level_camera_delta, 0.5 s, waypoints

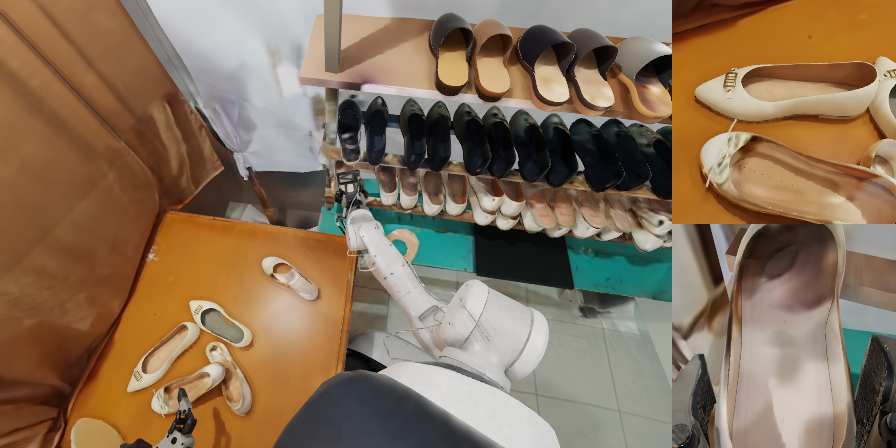R 42 836 535, -17 31 93, 98 0 18, 71. L -398 743 -122, -72 24 65, 66 -2 75, 120. Camera 953, 0 91 42, 100 0 0

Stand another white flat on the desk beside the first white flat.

R498500505500500500450
